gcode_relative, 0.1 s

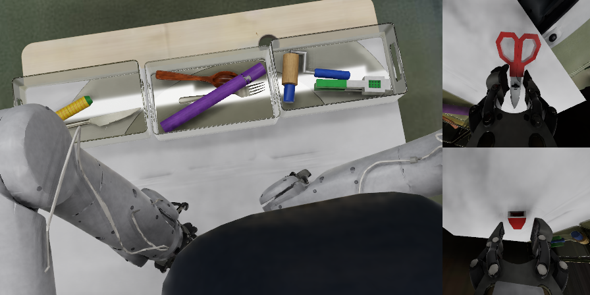R 237 -152 28, 14 -27 -95, 90 43 1, 58. L 157 110 68, -23 -17 -96, -70 71 4, 28. Camera 187 34 1117, 16 -2 -99, -15 -99 0

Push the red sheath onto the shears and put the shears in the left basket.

T1 G91 G1 X-2.0 Y-0.5 Z-3.5 A0.1 B0.2 C-0.2 S57.8
T2 G91 G1 X0.0 Y0.0 Z0.0 A0.0 B0.0 C0.0 S0.0
